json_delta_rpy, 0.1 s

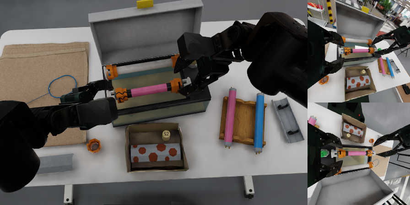R 515 -68 162, 7 51 -86, 98 13 16, 53. L 463 117 167, 53 -42 -74, -84 -13 -52, 52. Camera 152 5 824, 41 0 -91, -2 -100 -1

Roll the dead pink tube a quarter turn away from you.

{"right": {"position": {"x": -2.0, "y": 6.1, "z": -0.4}, "rotation": {"roll": 0.7, "pitch": -4.1, "yaw": -0.1}, "grip": 0.51}, "left": {"position": {"x": 0.2, "y": 1.2, "z": 6.8}, "rotation": {"roll": -0.5, "pitch": 3.6, "yaw": -0.2}, "grip": 0.56}}
